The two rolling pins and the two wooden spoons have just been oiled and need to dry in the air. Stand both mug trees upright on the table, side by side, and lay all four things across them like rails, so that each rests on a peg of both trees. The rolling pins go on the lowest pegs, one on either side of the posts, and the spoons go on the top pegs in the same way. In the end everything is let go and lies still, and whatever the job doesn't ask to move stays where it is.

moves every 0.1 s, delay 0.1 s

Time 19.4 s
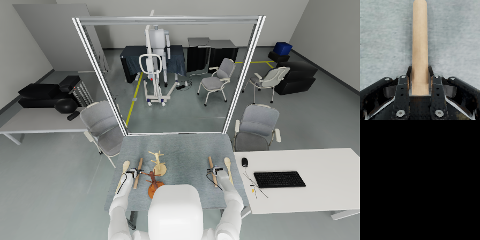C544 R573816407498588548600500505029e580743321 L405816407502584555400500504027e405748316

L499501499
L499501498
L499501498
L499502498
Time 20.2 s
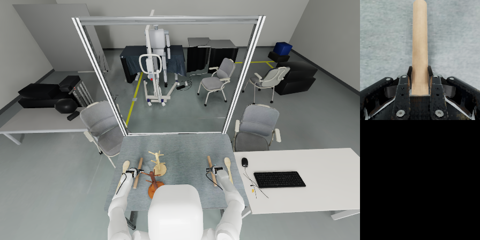C544 R571811407496588548600500508027e583742320 L405811407502584554400500504027e402748315

R507477501500502500474 L497477500
R507483501 L498483500
R505491500 L499491500
R505496501 L498496500
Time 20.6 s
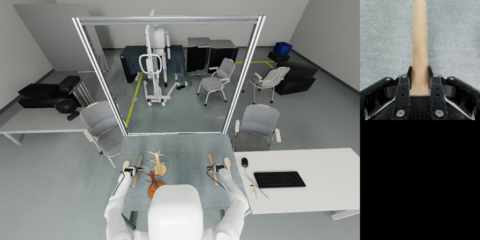C544 R571804407496588548600501507027e587740319 L405804407502584554400500504027e399747313

R505499500 L498499500
R505500500
R505500500
R505500500
R505500500
R505500500
R504500500
R503500500
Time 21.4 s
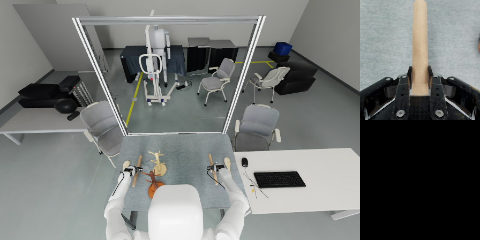C544 R572804407496588548600501506027e587740319 L405804407502584554400500504027e399747313

R502500500
hold
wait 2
R493497498500500502490 L503492497500499495490
R485494497500500504490 L506484494499499490490
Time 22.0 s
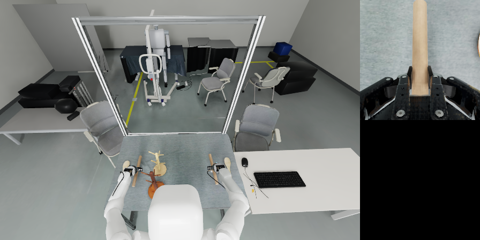C544 R571803407496588548600501505027e587740319 L406803406505584554400504503027e398747312

R476491495500500507490 L508472491498500483490
R471490493499501509490 L511464488497500478490
R466489492499501510490 L512458487498499476490
R462488492500501511490 L513458486497499475490
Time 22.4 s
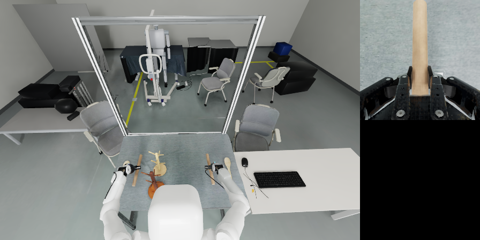C544 R561799405487587547599513503027e587741317 L411788402530581551406534502027e393746309

R458486491500501512490 L514459486497499475490
R457486490499501513490 L515459487497499475490
R456485490499501513490 L523468488497499474490
R456485490499501513490 L529475490497499474490
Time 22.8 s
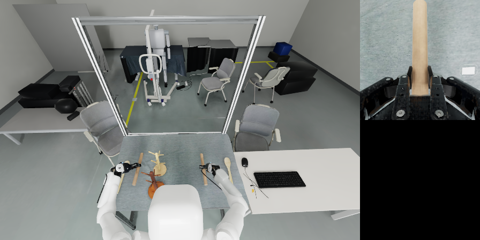C544 R545792401473584547595530500027e585744316 L418772397557566549425566498027e392747306

R455485490499501513490 L540485492496500473490
R456485490499501513490 L545491495497499473490
R455485490500501513490e480516495 L545505496497499480490
R456485491500501513490e478516495 L542515495498500487490
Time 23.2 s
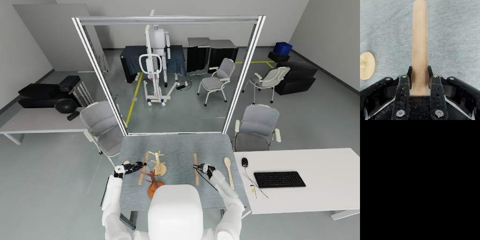C544 R528785398460578547588547498027e579748315 L434768395576544548453588494027e398753305

R454485489499501513490 L534519496499501494490
R456484490499501513490 L527520497
R455483490499501513490 L517517498e515509497
R456484490499502513490 L510514498e512507498
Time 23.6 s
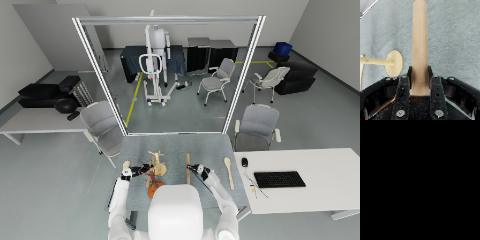C544 R511779394447571547578562494027e570754313 L445775394578541547457590494027e404758304

R455483490500501514490 L505507499
R456484490499501514490 L502503499
R448483491499502516490 L501501500500500500524
R439481491499502518490e451513490 L501501500500500500524
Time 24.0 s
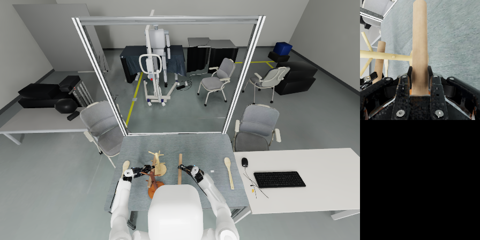C544 R493772391436559548564576492027e558758311 L446776393579540547457590494029e406759304

R434485494499502519490e447509491 L501501500500500500521
R434489499499502519490 L501501500500500500505
R444501500498501513490 L491497496
R454511500499500508490 L481493491
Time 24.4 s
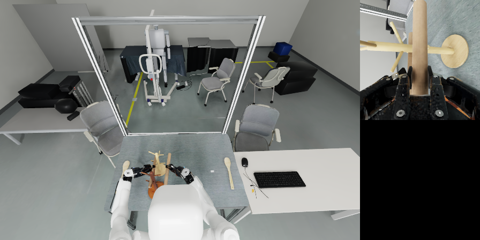C544 R468768390425544550544589489027e541760309 L445776393579540546458590494050e405758303

R466517500499500504490e487496504 L462493494
R473519499e495495507 L450495499
R486515500 L446496508
R491511499 L449498513
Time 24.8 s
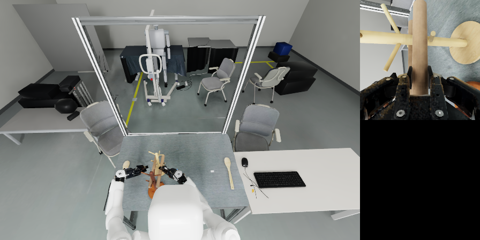C544 R458776390424542549541590487027e536758310 L428774392579540546458590494050e399755303

R495505499 L462498512
R497502499e510497508 L474497510
R498501499e511497508 L488498505
L496498502
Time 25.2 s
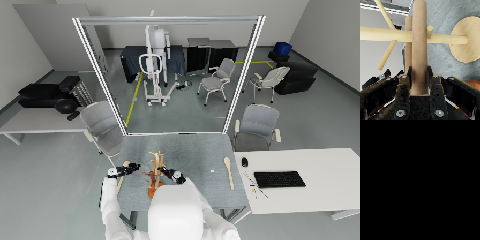C544 R457777390423541549541590488027e536758311 L416774395579540547457590494050e395749308

hold
hold
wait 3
R500500499500500500524
R500500499500500500524
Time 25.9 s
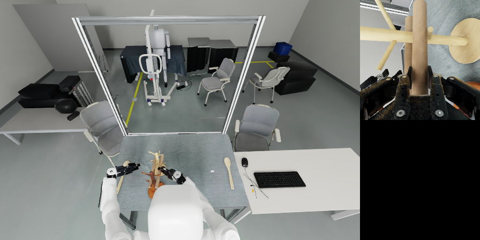C544 R456777390424542549541590488029e537758312 L416774395579540547457590494050e395748309

R500500500500500500521
R500500500500500500505e505499504
Re505499504
hold
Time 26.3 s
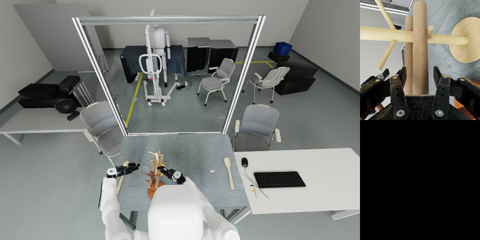C544 R456777390423541549541590488050e538757312 L416774395579540547457590494050e395748309

hold
hold
R510495494500500500514 L496502499501500502514
R521491489500500500514 L493505499501500505514
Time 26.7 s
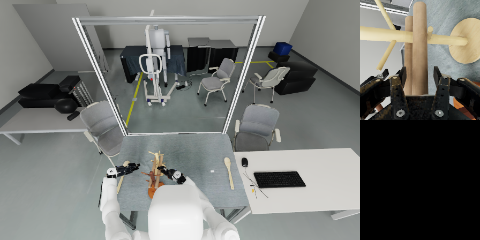C544 R458775390424541549541590488054e541758312 L416774395579541547457590495054e395748308

R540494490501500495509 L488509498502500509510
R554496494501501491500e547501497 L486510498503500511500
R564501500502501488500e553496501 L481513497503499514500
R567505504502500485500 L479514496503500516500
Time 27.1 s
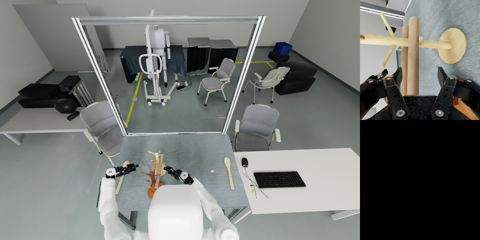C544 R477774387428549550550586489063e556758311 L410777395571551549443582497064e392747307

R568509506502501483500 L477515496503500517500
R568510506503501483500 L476515496503500517500
R567513504503500484500 L477516496504500517500
R567514503502500484500 L477516496504500517500
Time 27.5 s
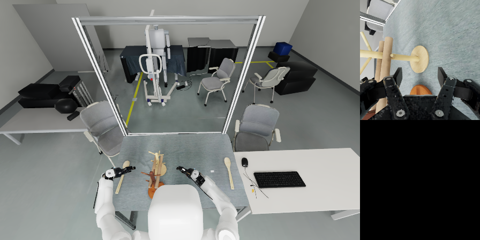C544 R504778389442562552569572491063e575753311 L401783394557564552425566501064e389747303

R567514502502501483500 L477516495503500517500
R567514503502501483500e532486489 L476516495503500517500
R567514503502500484500e529487487 L477516495504500517500
R567516502502501484500 L477516495504500517500
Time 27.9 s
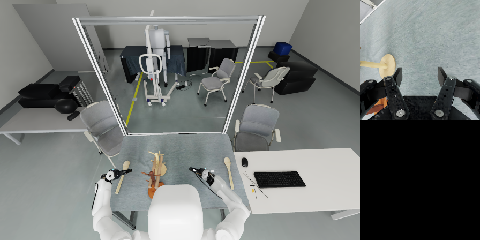C544 R531784391457572555584554493063e589747307 L391789392539573555411545504064e386747299

R569516502502501484500 L478517495503501517500
R568517501501501484500 L478517496503501517500
R568517501501501483500 L478516496503500517500
R567517500501501483500 L478517495503500517500
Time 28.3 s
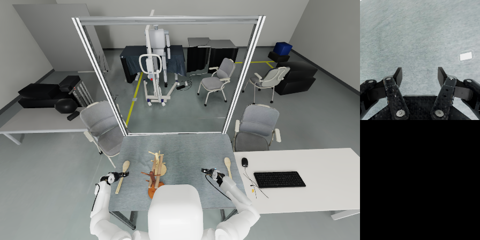C544 R558790392476578558594534494063e599740303 L381796391520578559402520506064e384747296

R567517501501501484500 L480517495503500516500
R567518501501501484500 L482517496503500515500
R567519500501501484500 L486514497503500513500
R566519500501501484500e503499495 L488512496502500511500
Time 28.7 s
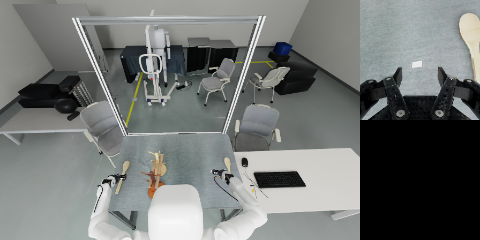C544 R585797394494580560599511494063e604736301 L374802390503578562400498507064e383748293

R561518500501501485500e500502498 L491509497501500507500
R554519500501501487500 L494507498501500505500
R539514500500501490500 L497504499
R526509501500501493500 L499502499
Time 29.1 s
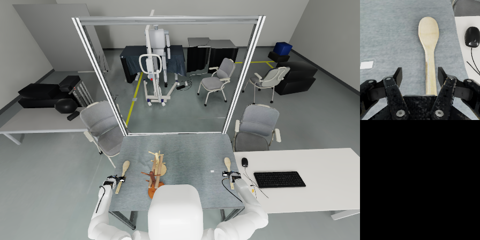C544 R607803394511578561599492493063e604736301 L371804389497577563401490507064e383748292

R511504502
R503502500
hold
hold
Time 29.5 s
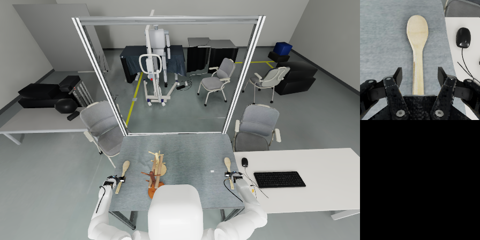C544 R610804395513577562599489492063e603736302 L371804389497577564401490507064e384749293

hold
R500509504 L500509505
R501517508500499498500 L500517511500500502500
R500522512 L503521517
R501523514500500498500 L503521520501500502500
R501518513 L503516517
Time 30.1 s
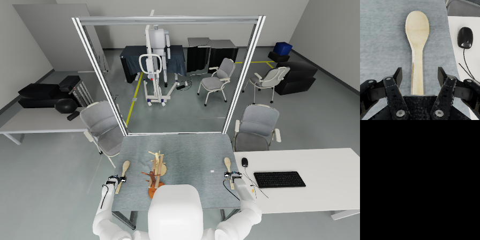C544 R612812399515577562599486493063e598739307 L370813394493577564401486506064e388749299

R499513512 L504512514
R500506507500500500460 L502505509500500500460
R498502503500500500460 L502502503499500500460
R500501500500500500460 L501503498499500500460
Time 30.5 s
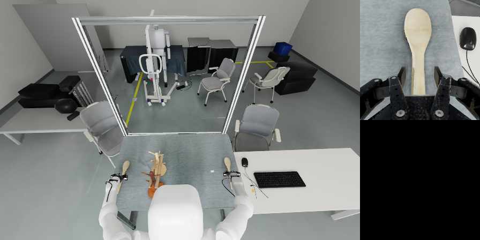C544 R612815402515577562599486493032e592740313 L371815398494576564401486507034e392748306

R500501499499500500468 L499502497499500500466
R500501499499500500478 L499502497499500500478
R500501499500500500479 L500502497499500500479
R500501499500500500479 L500502498499500500479
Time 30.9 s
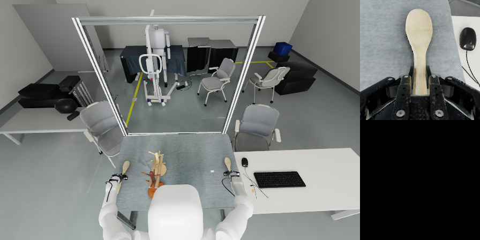C544 R612815402515577562599486493022e592740313 L371815398494576564401486507022e392748306

L500502498
L499502498
L499502498
L500502498
L500502498
L500502498
L500502498
L500502498
L500502498
L500502499
L500502499
L499502499
L499502499
L500501499
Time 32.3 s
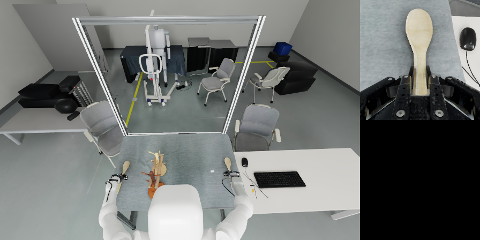C544 R612816402515577562599486493022e593740312 L370815398494577564401486507022e392748305

R500493500 L500494499
R500485500 L500486499
R501475502 L499476501
R502470502 L499469503
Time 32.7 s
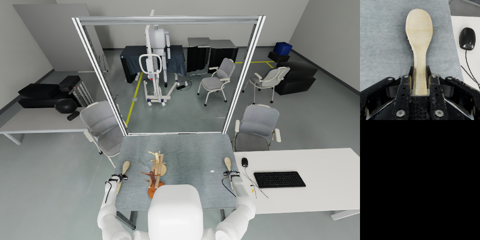C544 R611811401515578561599486493022e596739310 L371811397494578562401486507022e390748303

R502474502 L498474502
R502480502 L498480502
R501489502 L499489502
R501495503 L499494503
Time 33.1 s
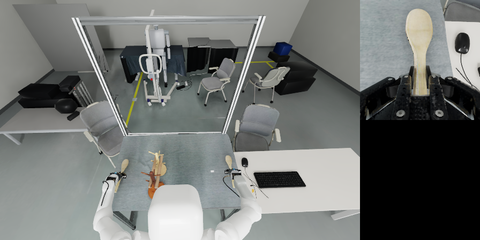C544 R612804401515577561599486493022e600736308 L371804397494578563401486507022e387747301

R500498502 L499497503
R500497502 L499496503
R500497503 L500496503
R500497503 L501495503
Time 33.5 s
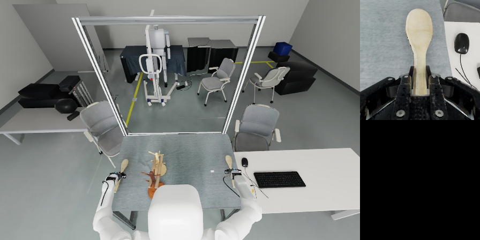C544 R612804401515577561599486493022e600736308 L370804396493578562401486507022e387747300

R500497503 L500495503
R500497503 L499496503
R500497503 L499497503
R500497503 L500496503
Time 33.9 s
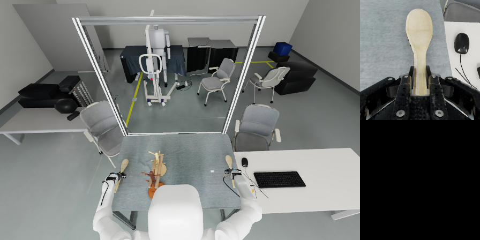C544 R612804401515577561599486493022e600736308 L370804396493578562401486507022e387747300

R501498502 L501496504
R501498501 L501496504
L500496503
L500496503
L500496504
R491495500500500504490 L506488504501500494490
R483491500501500507490 L512480504501500488490
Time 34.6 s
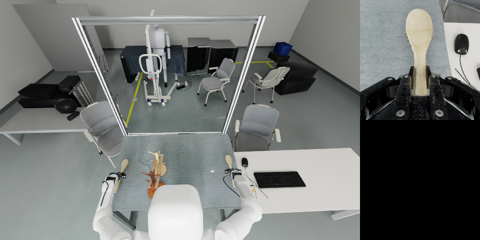C544 R610803402514577562599488493022e601736307 L372804396496578562401490507022e386747300

R474486498501500510490 L517468504501499482490
R468484496501500513490 L521461503500499477490
R463480496502500515490 L524456504500500474490
R460480495501500516490 L525453505500499473490
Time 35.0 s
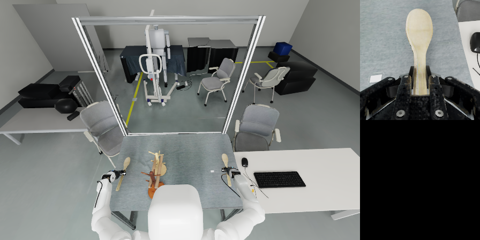C544 R597795401500577563599507492022e603735304 L381791396521577560403522506022e385745300

R457478495501500517490 L526452505501499473490
R456477495502500518490 L526453505501499472490
R456477495502500518490 L527454504500499472490
R456478495501500518490 L527453505500499472490
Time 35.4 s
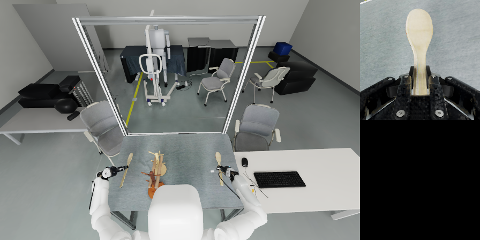C544 R579786399480573565594532492022e603737301 L392773396550563559420560503022e385744302

R454478496502499518490e491515494 L527453504500499472490
R454478496502499518490e488518495 L527454504500499472490
R453478495501500519490 L527454503500500472490
R453477495502500519490 L527454503500500472490
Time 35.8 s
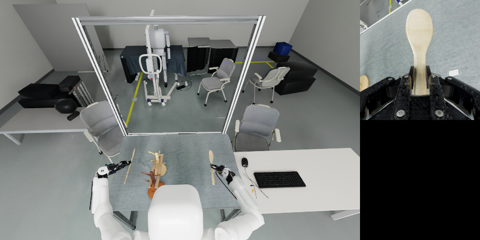C544 R561776397462564566582556493022e600742299 L403756397571539559451587501022e388745305

R453477495502500518490 L527455503499499472490
R454478495501500518490 L528456502499499472490
R453476496502500519490 L532463502500499472490
R453476496502500519490 L535470500499499472490
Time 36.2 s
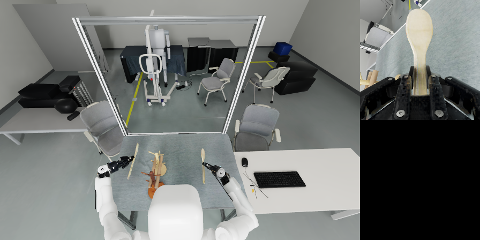C544 R542766396447550568565576494022e593749299 L415739397580509559489599499022e396750306

R453476496502500519490 L541480498498500471490
R454475496502500519490 L545486498499499471490
R454476496502500519490 L545500497499499477490
R454476496502500519490 L543509497499500483490
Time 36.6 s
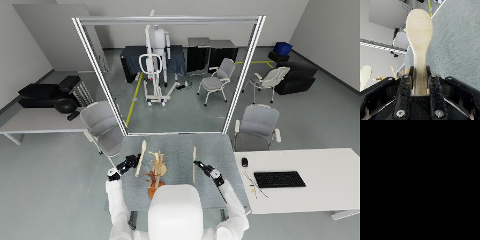C544 R524755394436533569542591496022e581756299 L433734397578480560527596497022e410759305

R453475495501500519490 L533515498500500491490
R453475495501500519490e454518499 L527518498
R453475496502500519490e452515498 L516516500
R453475496502500519490 L509513501
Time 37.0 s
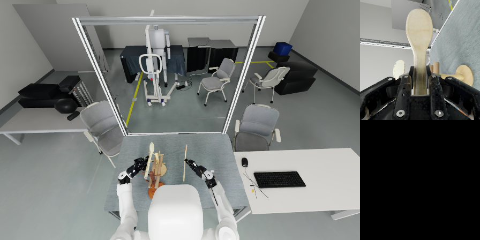C544 R505745392430513570517599498022e564762298 L444741396576474559535594497022e420764302

R446473495502499521490 L502505501
R439473495502499524490 Le495500498
R435480498502499525490 L500498501500499500528e493499498
R460492499500499515490e478499501 L499499501500499501528e496499499
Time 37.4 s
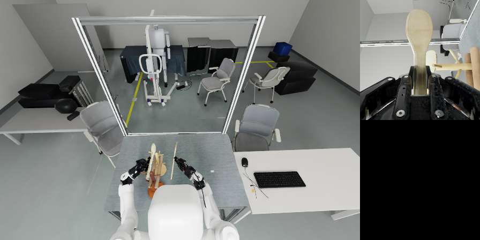C544 R483734391430487570484599502022e547765298 L445743396576474560535594497025e420765301

R485500499499499505490e507498506 L499498501500500501524e499499501
R474496502502501509490 L499498501501500500507
R472496501501500509490e487497505 L499497502e500499501
R465504499500498507490e488496507 L498497502
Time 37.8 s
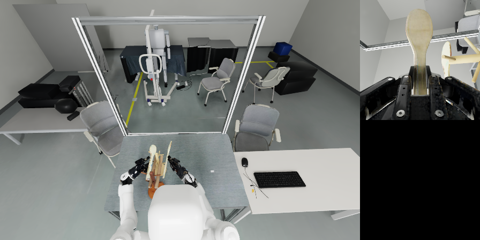C544 R473733391432479570471596501022e541764299 L445743395576474559535594497049e420765301

R483505502501500503490e500497508 L499497502e500499501
R489503499e504498507 L499497502e500500501
R481505501501500503490 L499497502
R472514502501500503490 L487497501
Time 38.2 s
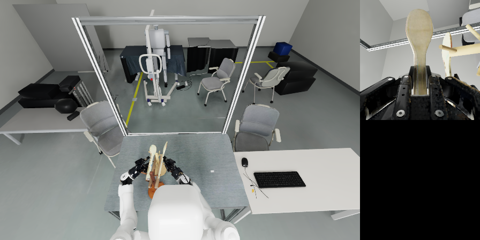C544 R467735392434474570467594503022e539763302 L445743395576474559535594497049e418765301

R470520500e492494511 L475497500
R483516500e504495513 L457497499
R490513500 L445497498
R496507500 L441496499
